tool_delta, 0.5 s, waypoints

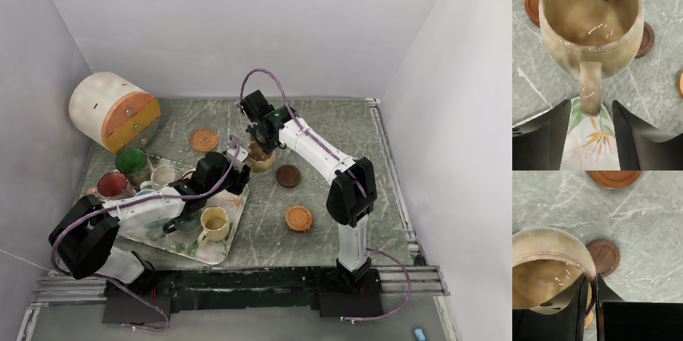R 72 790 567, -3 86 51, 80 -29 52, 6. L -14 817 478, 59 43 68, 75 0 -66, 43. Camera 958, 3 86 51, 100 -4 0

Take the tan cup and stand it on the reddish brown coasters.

R500500500500500500494 L500500500500500500457
